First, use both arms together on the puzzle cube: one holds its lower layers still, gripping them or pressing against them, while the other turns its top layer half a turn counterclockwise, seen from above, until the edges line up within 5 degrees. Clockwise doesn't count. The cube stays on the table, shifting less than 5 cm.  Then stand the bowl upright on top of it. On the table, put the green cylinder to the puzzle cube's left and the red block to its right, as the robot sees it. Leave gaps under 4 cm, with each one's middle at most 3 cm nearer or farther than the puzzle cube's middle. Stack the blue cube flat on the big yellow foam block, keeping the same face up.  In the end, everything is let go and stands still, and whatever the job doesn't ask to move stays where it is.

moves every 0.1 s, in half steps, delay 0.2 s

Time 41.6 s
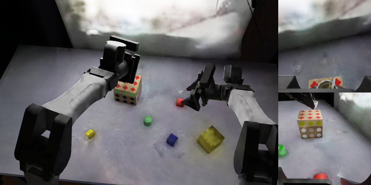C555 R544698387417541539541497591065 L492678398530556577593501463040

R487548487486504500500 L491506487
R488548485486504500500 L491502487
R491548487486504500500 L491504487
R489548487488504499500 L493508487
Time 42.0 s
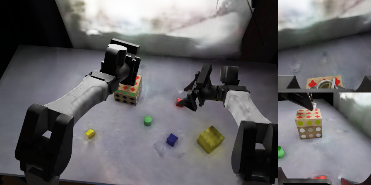C555 R542700388418541539542498591065 L492680398530555578593501464040

R487548489488502499500 L490514485
R489546487488502499500 L490514485
R493544487488502499500 L490510485
R495536488490504499500 L493506487
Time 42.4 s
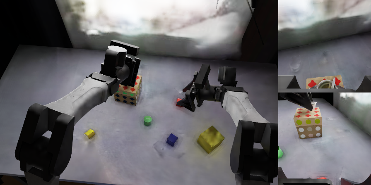C555 R541702388418541539542498591065 L492681398530554578593501464040

R497528490492504499500 L493504487
R497528488492504499500 L493504487
R496530484490502499500 L493504487
R496530484490502497500 L493504487
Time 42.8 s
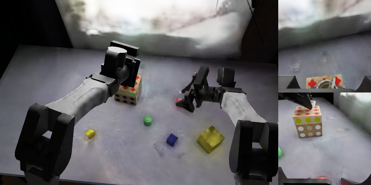C555 R541703388418541539542499591065 L492682398530554578593501464040

R497526486492502499500 L493498489
R497520490494502499500 L495490494
R499512494 L496492496
R500506498 L496490498
